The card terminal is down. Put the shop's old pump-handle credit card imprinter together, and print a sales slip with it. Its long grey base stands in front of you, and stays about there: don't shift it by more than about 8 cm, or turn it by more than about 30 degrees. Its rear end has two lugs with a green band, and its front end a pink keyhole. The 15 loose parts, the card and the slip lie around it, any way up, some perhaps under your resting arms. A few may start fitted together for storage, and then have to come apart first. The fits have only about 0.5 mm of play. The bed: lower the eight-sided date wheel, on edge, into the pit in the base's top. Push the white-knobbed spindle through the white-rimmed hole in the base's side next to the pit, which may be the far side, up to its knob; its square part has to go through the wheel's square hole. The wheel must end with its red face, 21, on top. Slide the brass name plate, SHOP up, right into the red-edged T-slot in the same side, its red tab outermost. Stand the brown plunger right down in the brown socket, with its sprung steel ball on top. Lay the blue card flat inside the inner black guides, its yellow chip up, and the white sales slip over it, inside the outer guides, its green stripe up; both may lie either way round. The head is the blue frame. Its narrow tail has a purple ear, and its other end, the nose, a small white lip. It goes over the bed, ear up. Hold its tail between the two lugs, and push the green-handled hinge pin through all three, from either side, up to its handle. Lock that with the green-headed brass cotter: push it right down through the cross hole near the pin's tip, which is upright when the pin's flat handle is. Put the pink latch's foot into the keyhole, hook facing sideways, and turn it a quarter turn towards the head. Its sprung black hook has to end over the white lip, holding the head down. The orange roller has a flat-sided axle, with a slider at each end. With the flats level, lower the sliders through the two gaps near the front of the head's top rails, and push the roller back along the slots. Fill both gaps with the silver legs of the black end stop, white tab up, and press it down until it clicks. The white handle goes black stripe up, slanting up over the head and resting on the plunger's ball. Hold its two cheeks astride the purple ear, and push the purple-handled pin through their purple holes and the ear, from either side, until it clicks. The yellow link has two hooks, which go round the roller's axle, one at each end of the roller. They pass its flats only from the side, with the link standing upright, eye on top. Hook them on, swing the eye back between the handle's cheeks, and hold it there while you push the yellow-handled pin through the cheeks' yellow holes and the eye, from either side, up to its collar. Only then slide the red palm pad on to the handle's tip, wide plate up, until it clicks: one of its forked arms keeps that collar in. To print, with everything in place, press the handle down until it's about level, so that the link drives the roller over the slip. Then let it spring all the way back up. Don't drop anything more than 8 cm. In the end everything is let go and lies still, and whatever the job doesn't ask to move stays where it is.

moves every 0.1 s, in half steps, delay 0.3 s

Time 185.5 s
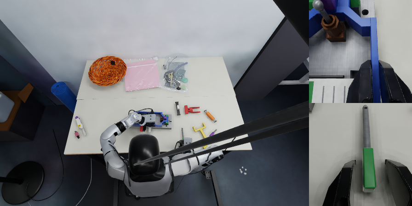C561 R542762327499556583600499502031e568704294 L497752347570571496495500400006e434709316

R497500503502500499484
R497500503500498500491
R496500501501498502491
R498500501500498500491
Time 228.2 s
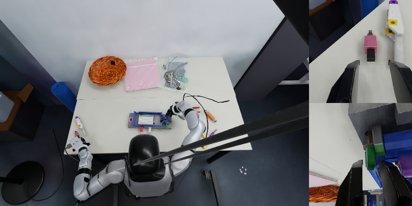C561 R516745367450585515470499405016e545683321 L375749326444542571578500562030e413710254

R497494503
R498496501
hold
hold
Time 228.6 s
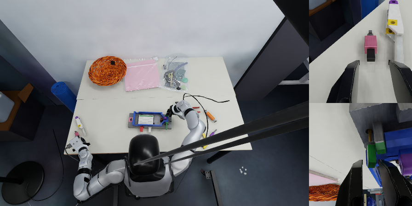C561 R516745367449585515470499405016e545683321 L375749326444542571578500562030e413710254

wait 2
L492516507
L486528514499502498500
L485534512
L486532507
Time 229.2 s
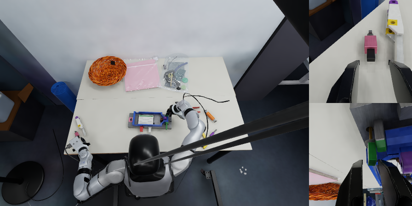C561 R516744367449585515470500405016e545683321 L375750327444542571578499562030e413711255

L488526509
L489520510
L494516507
L496514506
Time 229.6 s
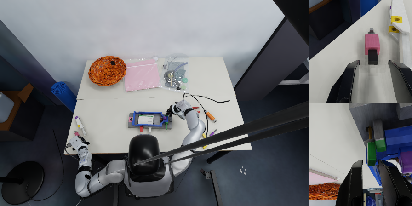C561 R516744367449585515470499405016e545683321 L372754330444542572579499562030e413714258

L495512508
L493512511
L493514511
L496512506
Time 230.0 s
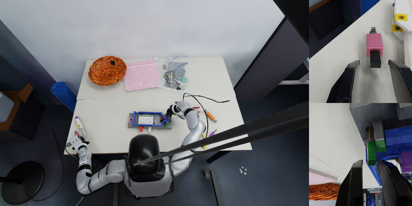C561 R516744367449585515470499405016e545683321 L370756331444542571579499562030e413716261

L499508503
L503506501
L503504503497502499470
L503504503497502499470
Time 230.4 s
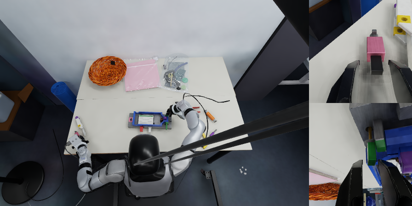C561 R516744367449585515470499405016e545683321 L369757332444542571578499562030e413717263

L503502503498502501484
L503502501498502501489
L502502499500502500489
L500502500500500500489
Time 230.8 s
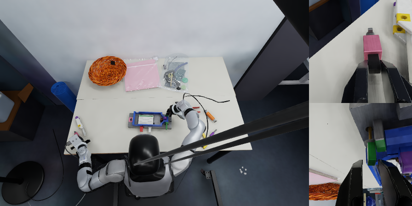C561 R516744367449585515470499405016e545683321 L369758332445543571579499561012e413717263

hold
hold
hold
hold
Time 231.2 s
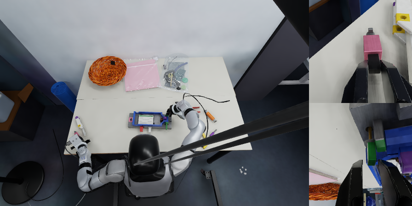C561 R516744367449585515470499405016e546682320 L369758333445543572579500561012e413716263

R509476497 L504478500498502501490
R519452493 L507454502499506503490
R508442488498500507505 L519450510498516511490
R494450485496498512505 L525452523501524519490
R461460487496494525508 L532466522499528526490
R433464493497492533506 L532468522498532529490
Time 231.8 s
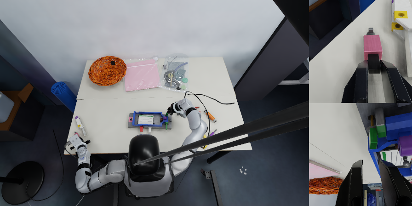C561 R517735367447583517470500405019e547679319 L372754332448545573583505556012e412713261

R438474495500494530500 L526478518499524520490
R438470495499494532500 L525478516499524520490
R431464493499494537500 L530478517498528522490
R445470497498496530500 L525480514497524520490
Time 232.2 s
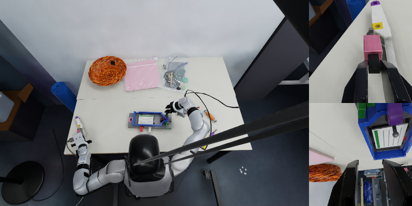C561 R509730366434574514474495404025e548678318 L377751334455540579589518542011e411710260

R443462496499496532506 L527480516498524522490
R438454493499496537506 L532480516496528525490
R449464493498496530500 L525482514499522520490
R449458493497496533506 L527482516499524520490
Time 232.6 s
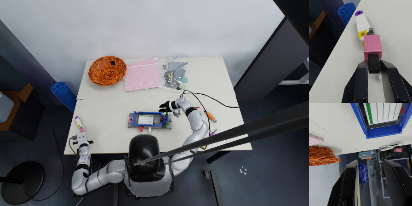C561 R501725365423563513477491403028e547679318 L381749336461539583591529529011e410708260

R445448495497494539506 L532482516496528523490
R440434492496494548508 L539480518495534527490
R445426495499496549506 L539480518495536527490
R452420496499498549500 L540482517493536528490
